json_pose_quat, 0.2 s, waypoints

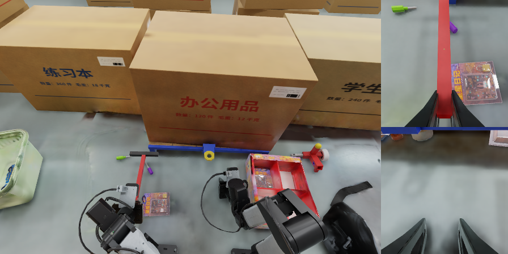R 306 -93 18, 81 19 -56, 19 -98 -6, 41. L 155 273 110, 66 3 -75, 4 -100 -1, 16. Camera -57 55 863, 62 2 -79, 5 -100 1
{"right": {"position": [0.306, -0.093, 0.018], "rotation": [0.070, -0.879, -0.070, -0.466], "gripper": 0.041}, "left": {"position": [0.155, 0.273, 0.110], "rotation": [0.012, -0.936, -0.018, -0.352], "gripper": 0.016}}

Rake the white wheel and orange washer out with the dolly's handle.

{"right": {"position": [0.305, -0.093, 0.018], "rotation": [0.065, -0.880, -0.066, -0.466], "gripper": 0.040}, "left": {"position": [0.161, 0.235, 0.116], "rotation": [0.004, -0.929, 0.012, -0.370], "gripper": 0.000}}
